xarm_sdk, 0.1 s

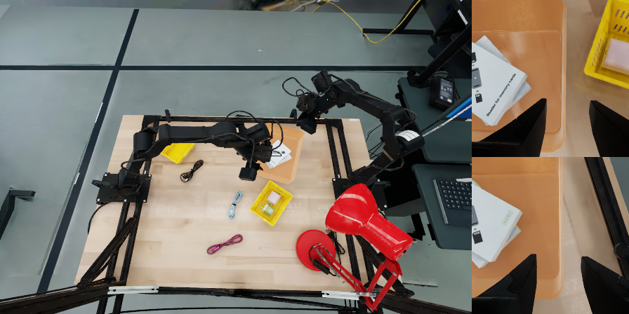R 286 -248 140, 8 41 -91, 96 -28 -4, 29. L 75 -75 139, -11 -53 -84, -96 28 -5, 29. Camera -262 14 928, 42 1 -91, 2 -100 0
right.set_servo_cartesian([285.9, -247.8, 140.2, -177.2, -24.4, 72.4])
right.set_gripper_position(307)
left.set_servo_cartesian([74.7, -75.4, 139.0, -176.9, -32.5, -107.8])
left.set_gripper_position(313)

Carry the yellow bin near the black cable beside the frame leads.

right.set_servo_cartesian([285.6, -247.4, 139.9, -177.0, -24.4, 72.3])
right.set_gripper_position(315)
left.set_servo_cartesian([74.9, -75.3, 139.1, -176.9, -32.6, -107.8])
left.set_gripper_position(321)
